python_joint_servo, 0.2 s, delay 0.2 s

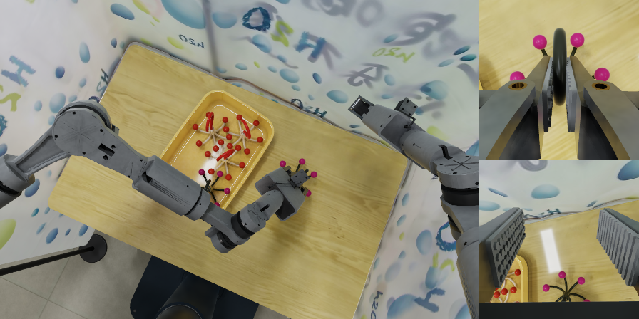R joints 39 90 87 88 69 19 -33, 599 -196 353, 46 10 -88, -18 -96 -20, 53. L joints -8 105 14 -72 -64 54 -90, 452 -129 165, 43 -25 -87, -50 -87 0, 8. Camera 316 -22 969, 15 6 -99, 39 -92 0
right.servo_j([0.675, 1.562, 1.522, 1.534, 1.211, 0.333, -0.575])
right.gripper.move(0.053)
left.servo_j([-0.143, 1.829, 0.236, -1.264, -1.117, 0.934, -1.573])
left.gripper.move(0.008)

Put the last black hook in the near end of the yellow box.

right.servo_j([0.668, 1.568, 1.491, 1.512, 1.174, 0.387, -0.533])
right.gripper.move(0.055)
left.servo_j([-0.187, 1.808, 0.204, -1.302, -1.144, 0.967, -1.567])
left.gripper.move(0.000)
